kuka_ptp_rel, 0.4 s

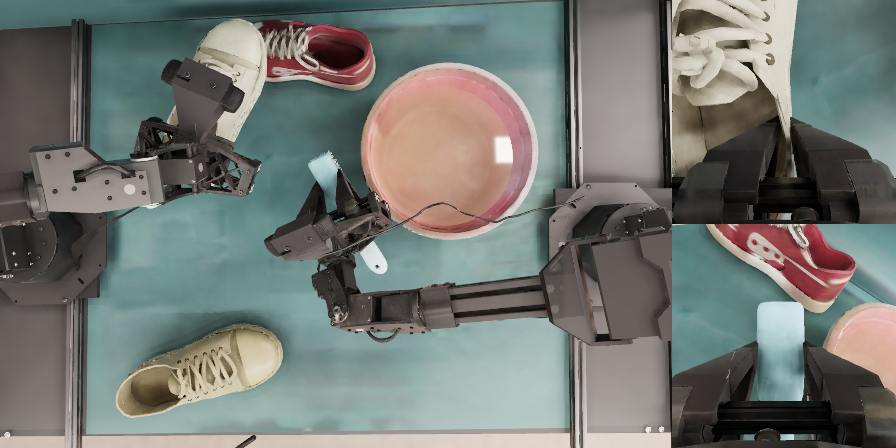R joints 12 29 4 -65 77 93, 90 -2 124, 88 14 -45, 34 -85 41, 31. L joints 12 -9 29 22 59 -65, 136 154 149, 34 -14 -93, -39 -92 0, 3. Camera 4 -9 854, 3 0 -100, 0 -100 0

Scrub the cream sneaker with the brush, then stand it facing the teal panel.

R: PTP_REL {A1 -3.31, A2 5.29, A3 -6.93, A4 4.72, A5 -3.95, A6 6.28}
R: GRIP(0.0)
L: PTP_REL {A1 0.33, A2 -2.33, A3 7.52, A4 1.66, A5 -1.64, A6 -13.19}
L: GRIP(0.0)
